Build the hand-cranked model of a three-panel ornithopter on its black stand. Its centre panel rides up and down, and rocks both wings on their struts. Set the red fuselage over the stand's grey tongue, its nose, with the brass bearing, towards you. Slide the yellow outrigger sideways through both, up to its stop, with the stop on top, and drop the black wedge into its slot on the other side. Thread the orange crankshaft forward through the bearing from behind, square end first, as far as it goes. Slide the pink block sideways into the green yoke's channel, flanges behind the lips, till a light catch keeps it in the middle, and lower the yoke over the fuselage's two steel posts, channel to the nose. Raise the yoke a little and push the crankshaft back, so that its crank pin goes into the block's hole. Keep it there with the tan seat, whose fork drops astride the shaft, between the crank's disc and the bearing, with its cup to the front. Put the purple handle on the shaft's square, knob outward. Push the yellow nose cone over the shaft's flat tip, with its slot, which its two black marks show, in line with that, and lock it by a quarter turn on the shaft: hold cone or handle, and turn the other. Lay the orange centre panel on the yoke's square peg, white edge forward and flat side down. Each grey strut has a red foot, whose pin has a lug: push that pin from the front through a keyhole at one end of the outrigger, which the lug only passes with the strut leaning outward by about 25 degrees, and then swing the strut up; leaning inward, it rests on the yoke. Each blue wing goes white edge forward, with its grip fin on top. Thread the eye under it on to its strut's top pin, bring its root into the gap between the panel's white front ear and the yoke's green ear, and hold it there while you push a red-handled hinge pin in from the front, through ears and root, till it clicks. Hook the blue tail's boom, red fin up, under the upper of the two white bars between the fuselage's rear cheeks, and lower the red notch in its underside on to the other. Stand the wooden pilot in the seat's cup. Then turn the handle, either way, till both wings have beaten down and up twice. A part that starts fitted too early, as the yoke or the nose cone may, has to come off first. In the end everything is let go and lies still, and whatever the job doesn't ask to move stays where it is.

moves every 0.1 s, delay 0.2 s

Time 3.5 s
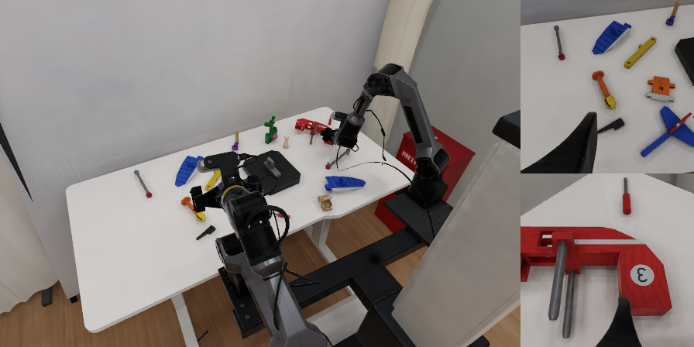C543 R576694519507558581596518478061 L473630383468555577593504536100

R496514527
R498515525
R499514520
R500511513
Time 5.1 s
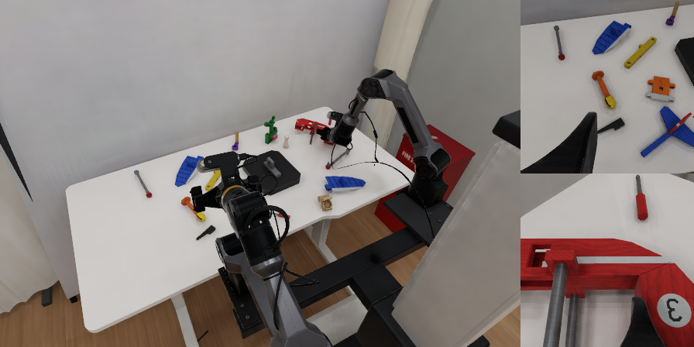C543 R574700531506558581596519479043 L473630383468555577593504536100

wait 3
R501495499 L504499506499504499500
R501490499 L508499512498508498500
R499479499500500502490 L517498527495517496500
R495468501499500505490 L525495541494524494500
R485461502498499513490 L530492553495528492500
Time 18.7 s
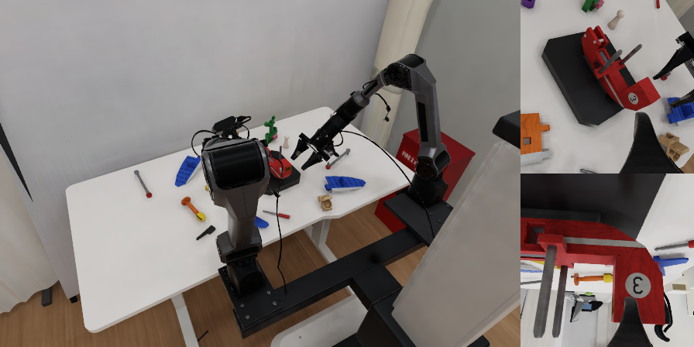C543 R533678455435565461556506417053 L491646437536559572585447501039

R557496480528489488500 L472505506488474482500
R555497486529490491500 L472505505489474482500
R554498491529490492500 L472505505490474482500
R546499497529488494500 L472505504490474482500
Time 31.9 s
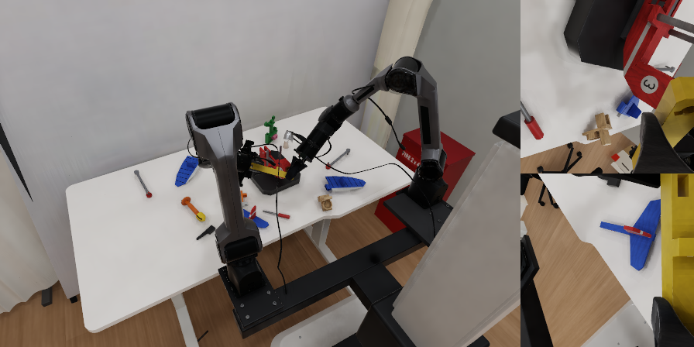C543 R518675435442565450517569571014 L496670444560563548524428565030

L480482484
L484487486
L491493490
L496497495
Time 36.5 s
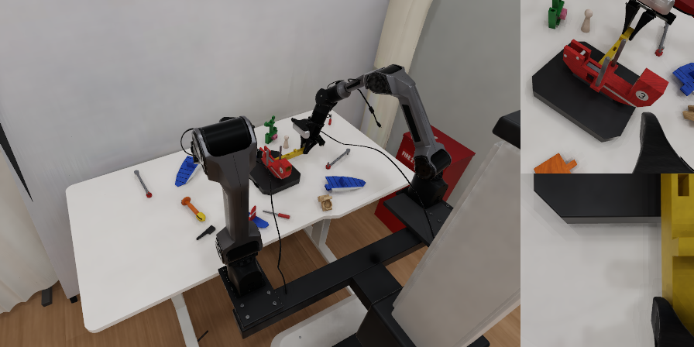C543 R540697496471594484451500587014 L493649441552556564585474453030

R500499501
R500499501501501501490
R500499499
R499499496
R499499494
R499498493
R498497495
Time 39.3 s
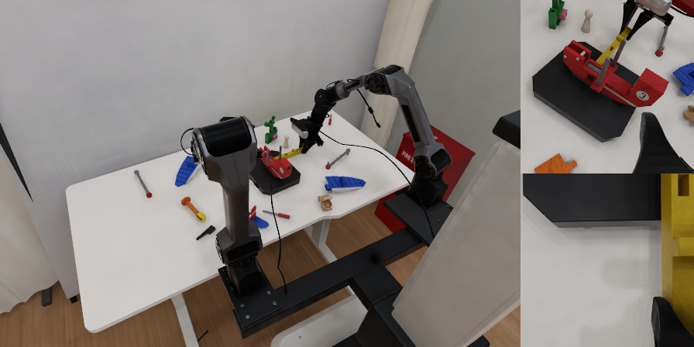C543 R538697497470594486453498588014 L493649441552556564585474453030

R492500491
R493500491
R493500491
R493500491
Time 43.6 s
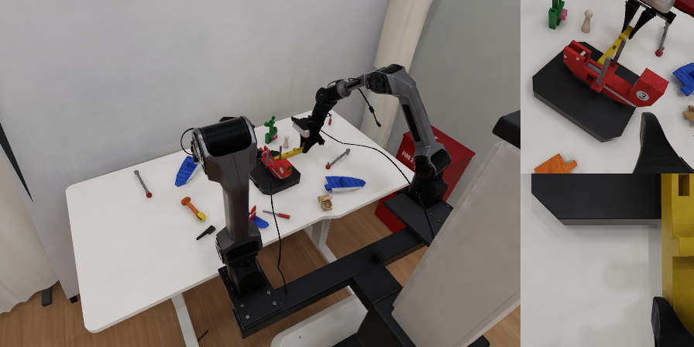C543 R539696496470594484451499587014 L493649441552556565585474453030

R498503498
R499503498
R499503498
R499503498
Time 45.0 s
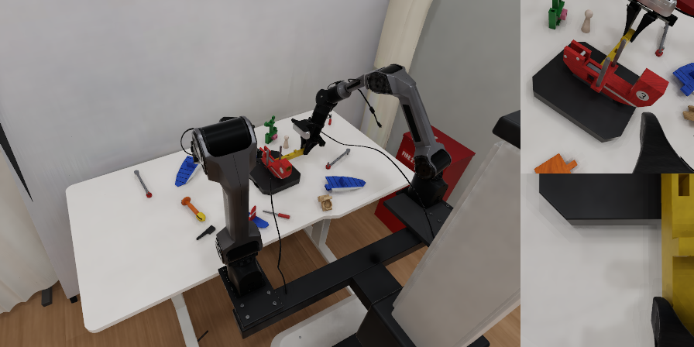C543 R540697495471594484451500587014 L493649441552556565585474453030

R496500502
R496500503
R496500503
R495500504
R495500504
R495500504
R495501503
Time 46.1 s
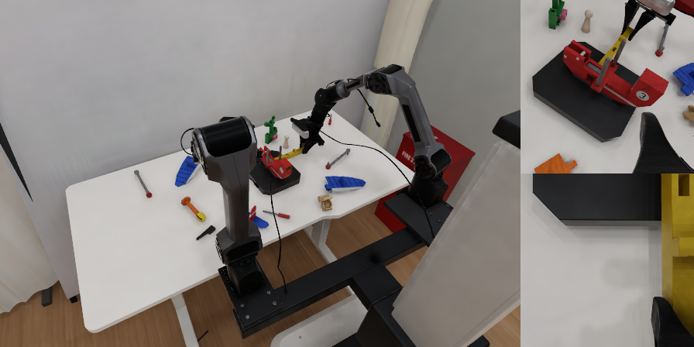C543 R539697496471594485450499587014 L493649441552556565585474453030

R490502495
R489502495
R490502495
R492502495
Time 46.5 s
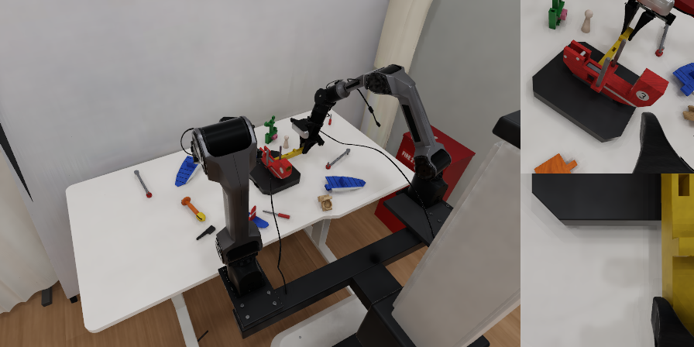C543 R538697496471595485451499587014 L493649441552556565585474453030

R495501498
R497501499
R497501499
R498501500
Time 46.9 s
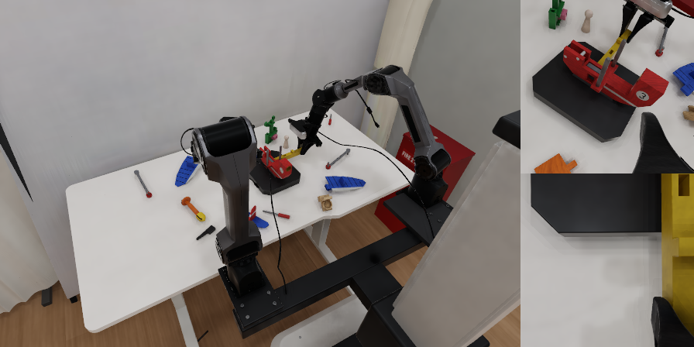C543 R537697495471595485451499587014 L493649441552556565585474453030

hold
hold
hold
hold
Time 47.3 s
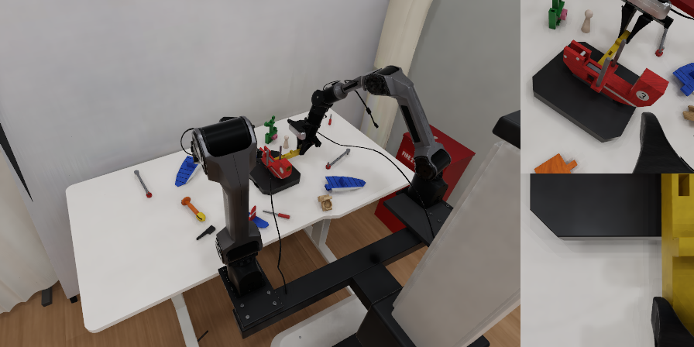C543 R536697494471594485451499587014 L493649441552556565585474453030

R497500498500501500509
R493500495
R493500496
R492500496
R492501496
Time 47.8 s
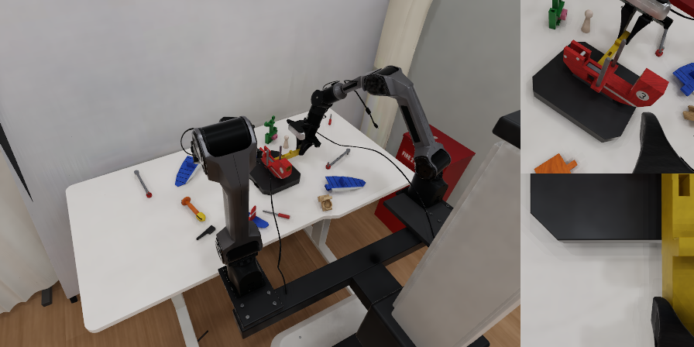C543 R535697493471594485451499587014 L493649441552556565585474453030

R492501496
R492500496
R492500496
R492500496
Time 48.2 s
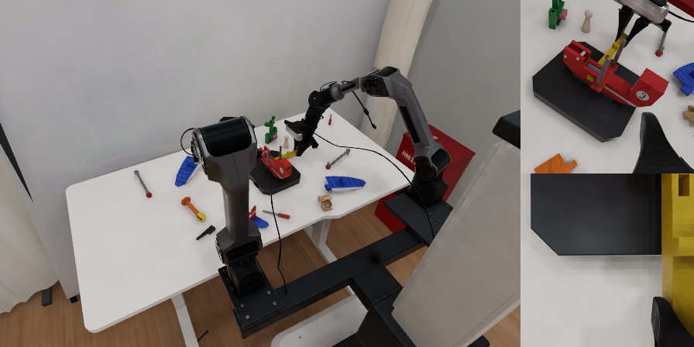C543 R532697492471594484451499587014 L493649441552556565585474453030

R495501497
R497501499
hold
hold
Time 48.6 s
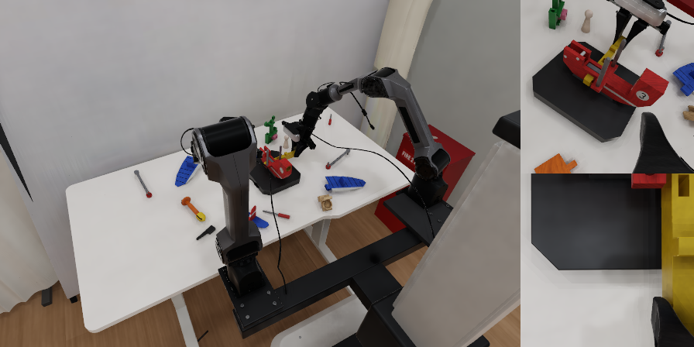C543 R530697491471594484451499587014 L493649441552556565585474453030

hold
R496500499
R492500496
R490500495
R491500496
R493500497
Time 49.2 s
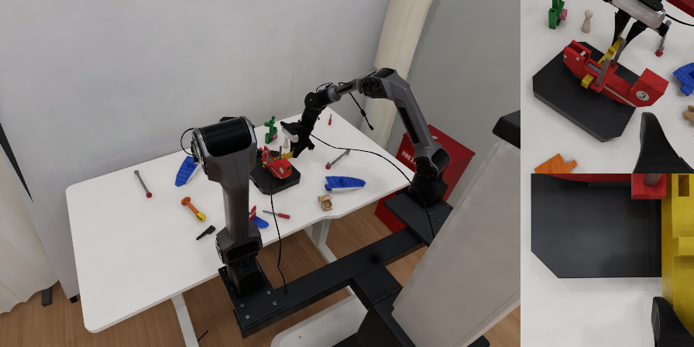C543 R528697490471594484451499587014 L493649441552556565585474453030

R494501497
R494500497
R493500497
R495500498
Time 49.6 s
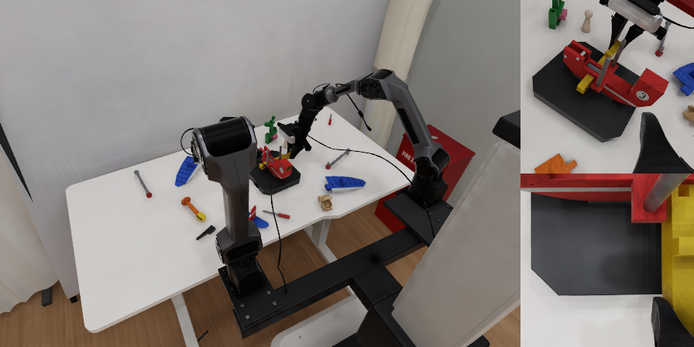C543 R525697488471594484452499587014 L493649441552556565585474453030

R498500500
hold
hold
hold
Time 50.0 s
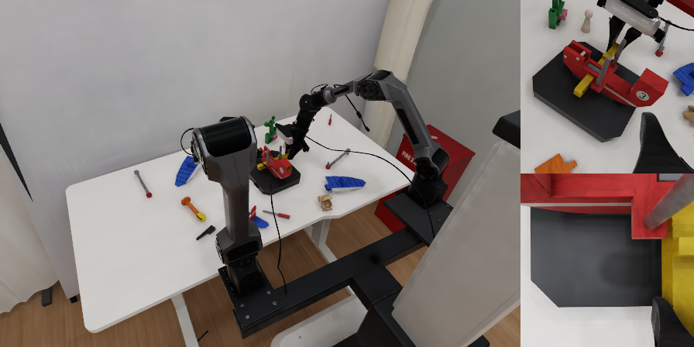C543 R524697487471594485451499587014 L493649441552556565585474453030

R501500502
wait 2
R497500498
R493500495
R493500496500500500500
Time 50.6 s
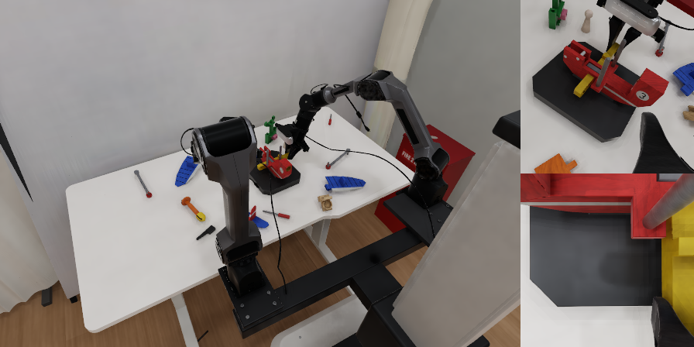C543 R524697487471595485451499587014 L493649441552556565585474453030

R492500495
R492500495
R492500495
R491500494
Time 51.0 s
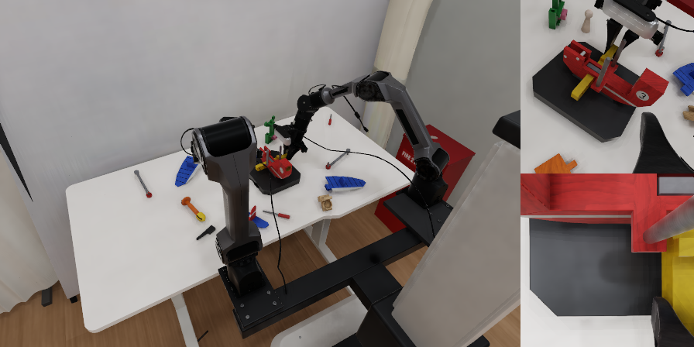C543 R522697486471595485451499587014 L493649441552556565585474453030

R491500494
R491500494
R494499496
R497499498
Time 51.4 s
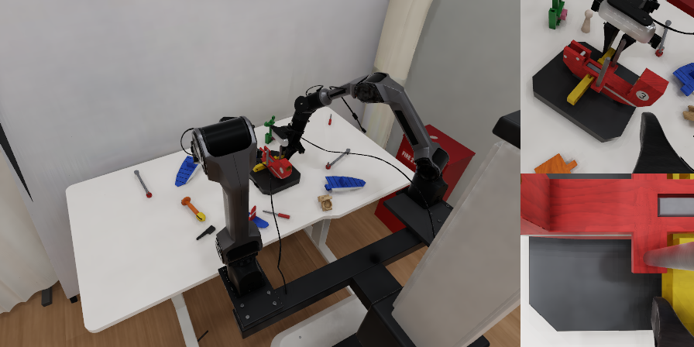C543 R519697485471595485451499587014 L493649441552556565585474453030

R497500498
R497500498
R497499498
R498499498
R498500498
R498500498
R498500498
R498500498
R499500498
R499500498
R499500498
R499500498
R499500498
hold
R499500499
R500500500
R500500500500500500514
R500500500500500500507
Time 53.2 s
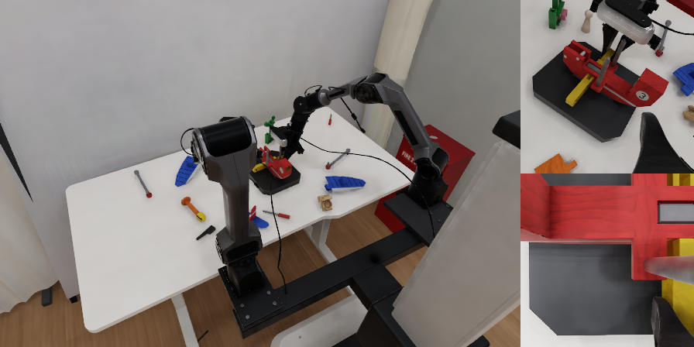C543 R519697485472595485451499587014 L493649441552556565585474453030

R502500503
R505500508
R506501509
R505501508
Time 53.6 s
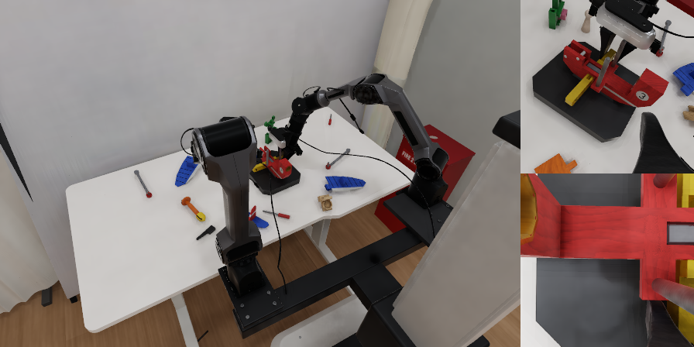C543 R517697482471594484450499587022 L493649441552556565585474453030

R505501507
R504500505
R502500503
hold
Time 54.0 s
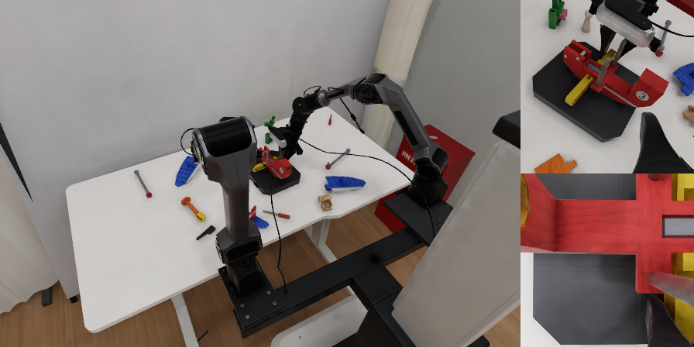C543 R518697484471594485451499587022 L493649441552556565585474453030

hold
hold
hold
hold
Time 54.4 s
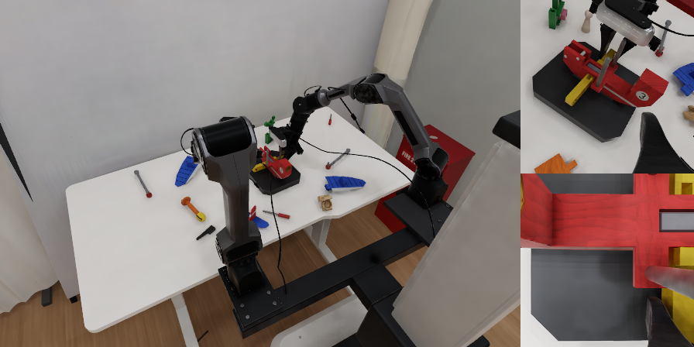C543 R518697484471595485451499587022 L493649441552556565585474453030

R502496502 L495505497499500503500
R504492503 L491510493497501506500
R508482505 L478520485492502513500
R511471505499501500500 L468528478489502520500
R519466511496505503500 L456531475487501524500
R526467517493509506500 L450530473487501527500
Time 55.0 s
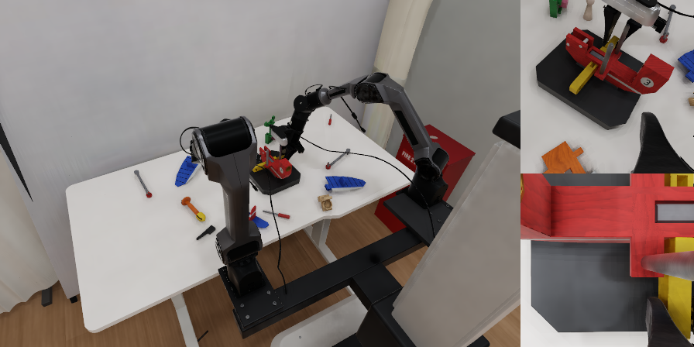C543 R520694486471595485451499587022 L489654437548565559586481452030

R535471523489515509500 L447530472486501527500
R539473525486518512500 L446529471485502526500
R539471522486519515500 L451536469483503522500
R537468518487519517500 L457543467480504519500
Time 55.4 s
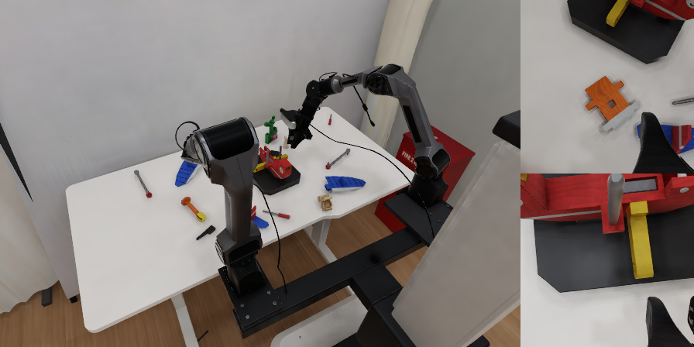C543 R531683496459589482469505595022 L472665427525586545587501450030

R533462500488518519500 L462550463478506516500
R529457484487516521500 L464552459476507514500
R524455471488515522500 L466551457476510513500
R521454464489514522500 L468550455477511512500
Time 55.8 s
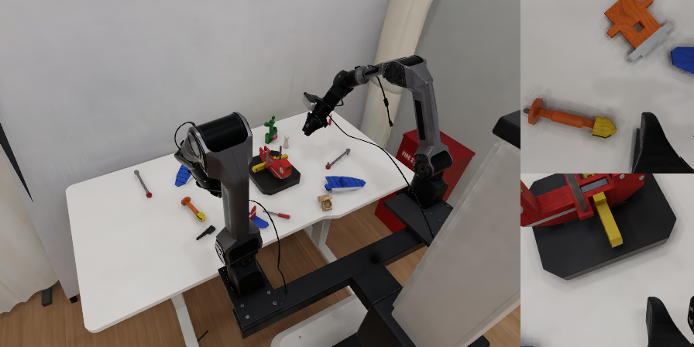C543 R542673499441579483488513599022 L462678417512596525582504444030

R515463469493512518500 L476540463482510509500
R510472477495509514500 L482530471486508507500
R504483486497505509500 L490518482492504504500
R501491491499502505500 L496510489496502501500
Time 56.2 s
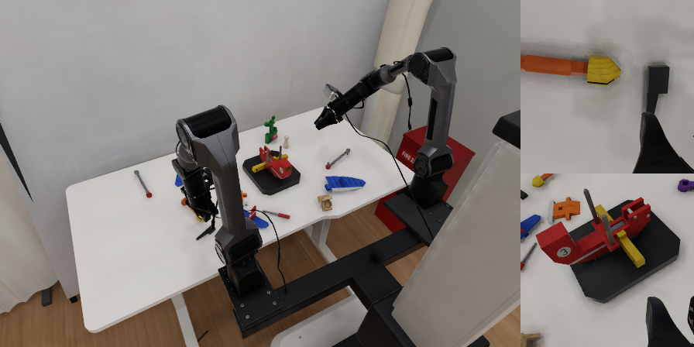C543 R548660490425564487501520598022 L453691406502600504575501434030

R499495494499500503500 L499507492
R499496495 L501506493
R499497495 L501506493
R499497495 L501506493
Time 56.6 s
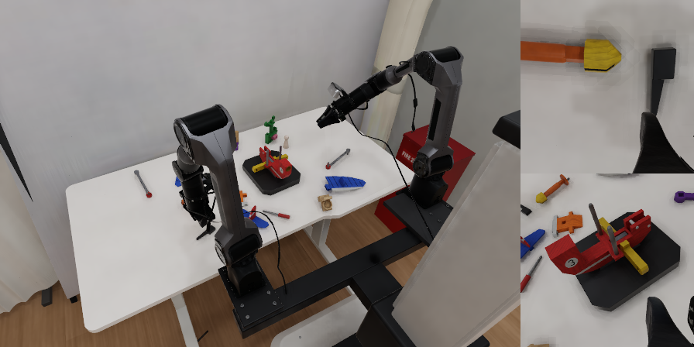C543 R549659489423562489502521598022 L452692405501600502574501433030

R500497495 L501505495
R500498497 L501503497
R500499498
hold
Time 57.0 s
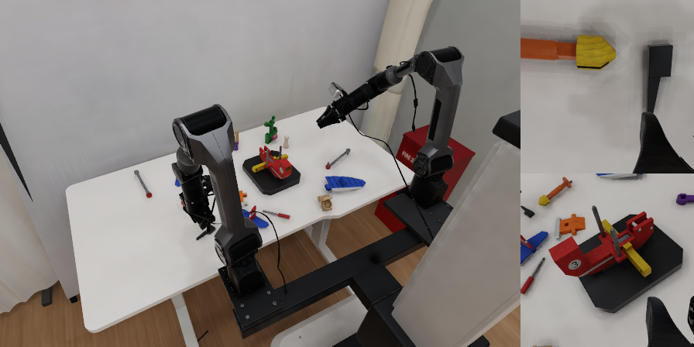C543 R548658488422561488502522598022 L452693404502600501574499433030

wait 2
L500507501
L501514502
L501524503
L500531503
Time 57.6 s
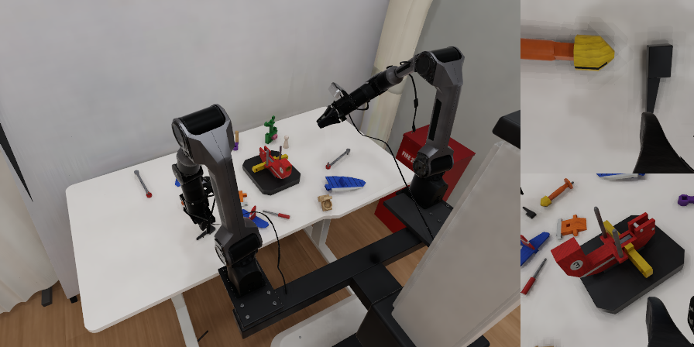C543 R548658488422561488501522598022 L452695403502600500574499433030

L500529503
L500524503
L500515503
L501509502
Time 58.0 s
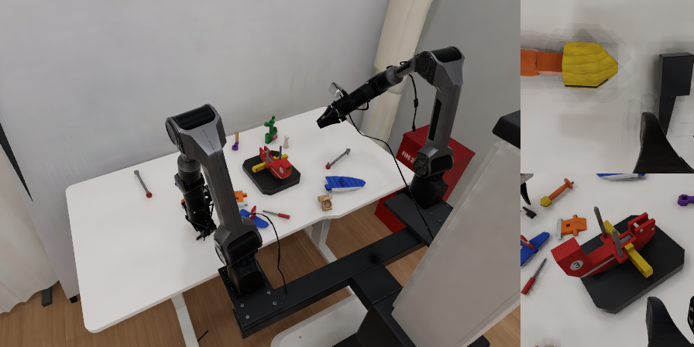C543 R548658488422561488501522598022 L452705404502600500574498433030

L501504502
L501502501
L501500501500500501481
L501500501500500501481
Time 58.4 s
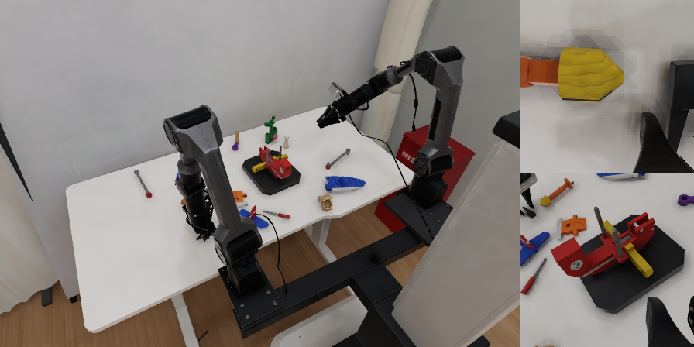C543 R548658488422561488501522598022 L452707404502600500574499433030

L502500501500500500491
L502500501
L502500501
hold
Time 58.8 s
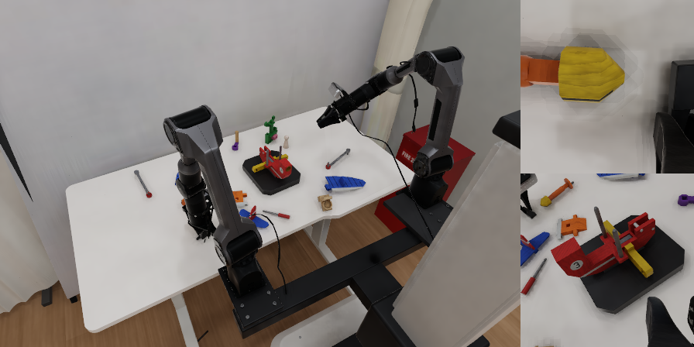C543 R548658488422561488501522598022 L452707404501600500574499433012

L501500501500500500488
L500500500500500500488
L500500500500500500491
L500500500500500500491
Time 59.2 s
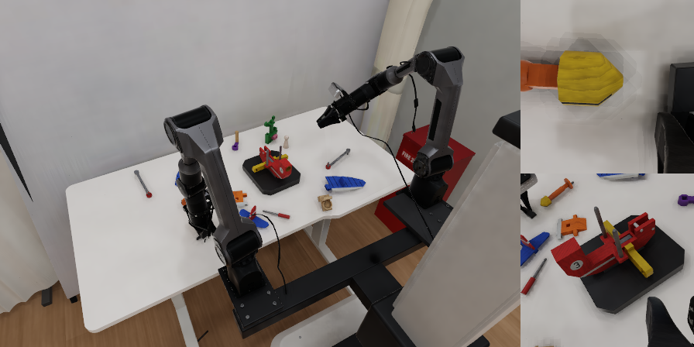C543 R548658488422561488501522598022 L452707404501600500574499432010

L500500500500500500491
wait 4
R496495494502497500512 L500494500
R493491488503495500512 L500489500
R486481473507490501506 L501475502
R480474459509485501500 L502462504502499500491
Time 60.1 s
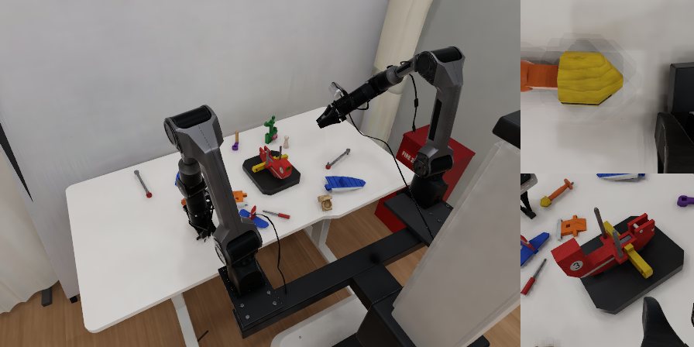C543 R548657487421560488500520598032 L452707404501600501574500433010

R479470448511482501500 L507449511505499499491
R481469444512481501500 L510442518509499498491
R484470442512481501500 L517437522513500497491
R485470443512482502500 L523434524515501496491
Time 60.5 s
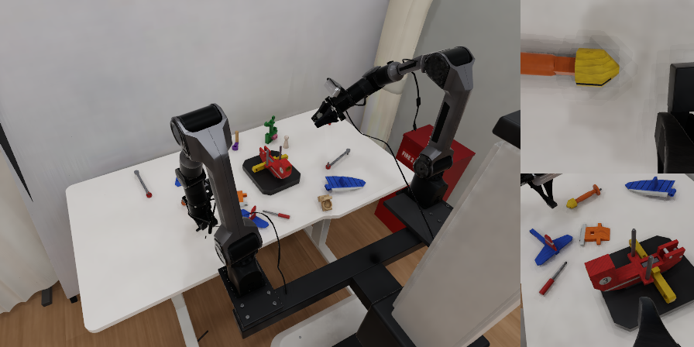C543 R541646472422560481481507598033 L454693407501600505574502433009

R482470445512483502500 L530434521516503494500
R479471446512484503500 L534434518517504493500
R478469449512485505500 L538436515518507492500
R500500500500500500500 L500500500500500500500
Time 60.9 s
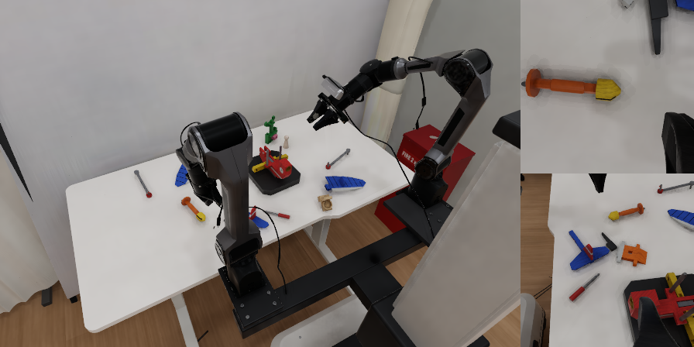C543 R535636451426561471459494591033 L462672413507597522574510434000

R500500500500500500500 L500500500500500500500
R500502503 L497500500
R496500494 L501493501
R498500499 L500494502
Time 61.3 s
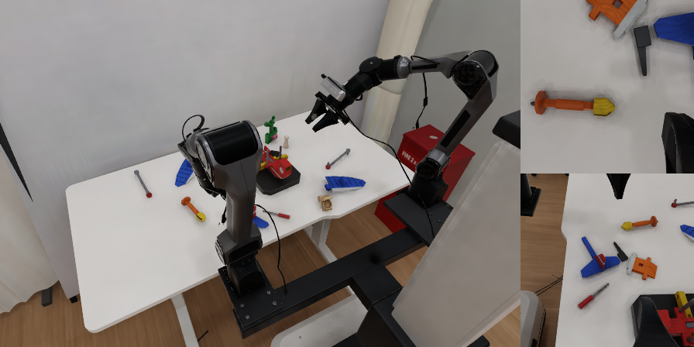C543 R533633447426560469455491589033 L465669414509596525572511432000

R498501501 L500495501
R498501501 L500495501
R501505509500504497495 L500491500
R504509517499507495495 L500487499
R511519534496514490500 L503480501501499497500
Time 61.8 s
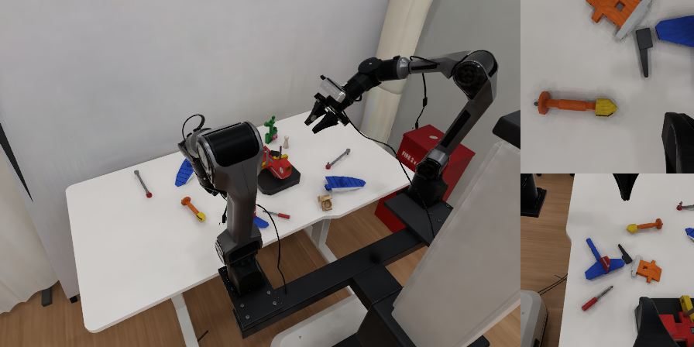C543 R533633446427560469455491589031 L465668414509596526572511432000

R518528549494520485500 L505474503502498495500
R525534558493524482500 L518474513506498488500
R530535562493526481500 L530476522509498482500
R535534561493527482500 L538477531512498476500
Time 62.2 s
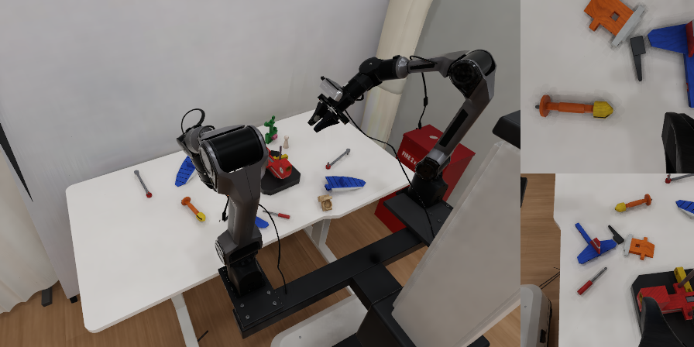C543 R539640458431568477470502595029 L468662415514595528573508433000

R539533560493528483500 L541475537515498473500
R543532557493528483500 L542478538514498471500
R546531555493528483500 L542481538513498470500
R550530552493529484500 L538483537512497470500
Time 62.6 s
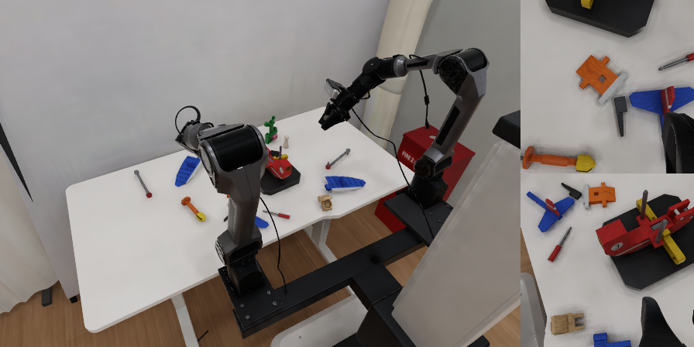C543 R552651476441580490501514599029 L481654425538582542577496437000

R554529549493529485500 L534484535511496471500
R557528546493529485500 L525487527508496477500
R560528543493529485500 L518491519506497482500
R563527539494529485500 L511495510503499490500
